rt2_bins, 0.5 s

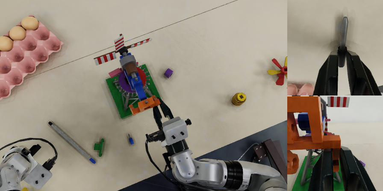R 305 -39 133, 100 6 1, 6 -100 1, 8. L 314 335 17, 28 18 -94, -50 87 2, 10. Camera 141 53 829, 26 -9 -96, -33 -94 0

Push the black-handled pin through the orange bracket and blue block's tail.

0 128 128 128 128 128 128 255 106 119 166 125 128 185 255
